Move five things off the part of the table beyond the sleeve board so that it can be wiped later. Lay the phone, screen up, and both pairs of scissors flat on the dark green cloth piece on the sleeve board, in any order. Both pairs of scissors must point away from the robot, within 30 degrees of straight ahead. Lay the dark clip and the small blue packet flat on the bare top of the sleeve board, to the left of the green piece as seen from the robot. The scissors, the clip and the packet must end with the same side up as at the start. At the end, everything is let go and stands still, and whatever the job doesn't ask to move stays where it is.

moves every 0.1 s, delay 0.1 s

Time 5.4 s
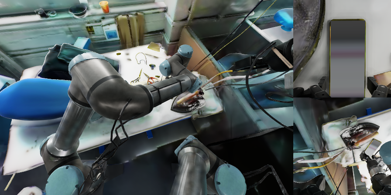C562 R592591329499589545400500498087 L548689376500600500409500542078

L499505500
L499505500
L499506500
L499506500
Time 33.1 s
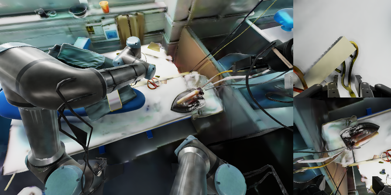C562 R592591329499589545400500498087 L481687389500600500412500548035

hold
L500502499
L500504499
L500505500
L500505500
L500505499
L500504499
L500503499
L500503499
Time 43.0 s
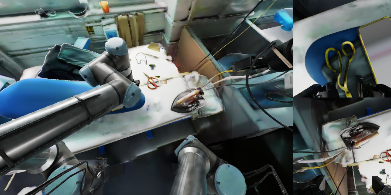C562 R592591329499589545400500498087 L473652340500600500400500501038

L503461507
L504468510
L505475512
L504484509
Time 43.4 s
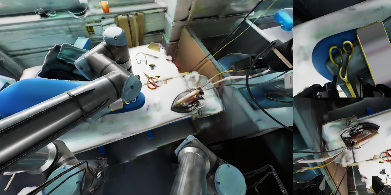C562 R592591329499589545400500498087 L473643342500600500400500501038

L503491506
L501495504
L500498502
hold
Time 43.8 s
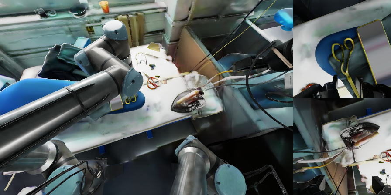C562 R592591329499589545400500498087 L474640343500600501400500501038

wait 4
L504503506500498500500
L514510522500492500500
L529522547500483500500
L544539574500473500500
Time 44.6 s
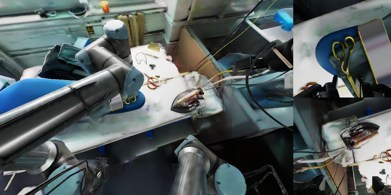C562 R592591329499589545400500498087 L475641345500600500400500499038

L555560597500465500500
L546553582500471500500
L547569590500467500500
L545583592500465500500
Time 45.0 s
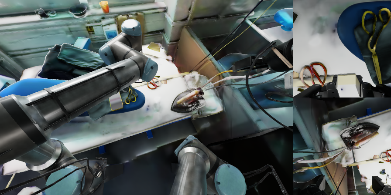C562 R592591329499589545400500498087 L486652365500600500403500475038

L535569573500472500500
L533579573500471500500
L527577564500473500500
L521568553500478500500
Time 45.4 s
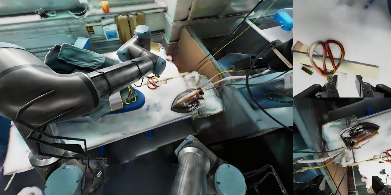C562 R592591329499589545400500498087 L495669384500600500412500452038

L514550537500484500500
L509531523500490500500
L505517512500495500500
L503508506
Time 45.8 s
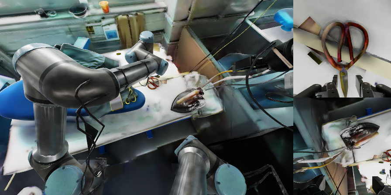C562 R592591329499589545400500498087 L499683394500600500421500439038

L501504503
L501501502
hold
hold
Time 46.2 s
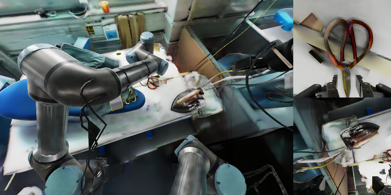C562 R592591329499589545400500498087 L499684395500600500421500438038

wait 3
L500501499
L500502499
L500503498
L500504498
L500504497500499500500
L500505498
L500504498
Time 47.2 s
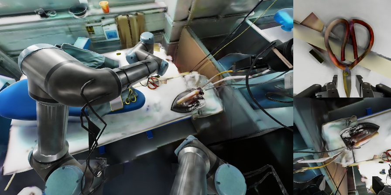C562 R592591329499589545400500498087 L499684396500600500422500438038

L500504498
L500505498
L500505498
L500506498
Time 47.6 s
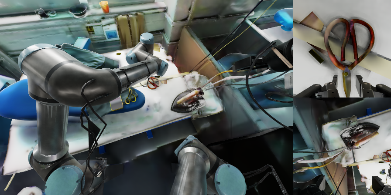C562 R592591329499589545400500498087 L499685395500600500422500437038

L501506498
L501506498
L501506499
L500506499
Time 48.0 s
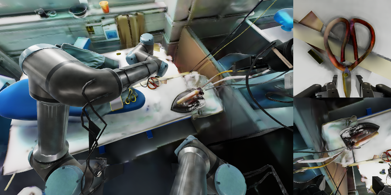C562 R592591329499589545400500498087 L499686395500600500422500437038

L500505499
L500504499
L500503499
L500502499
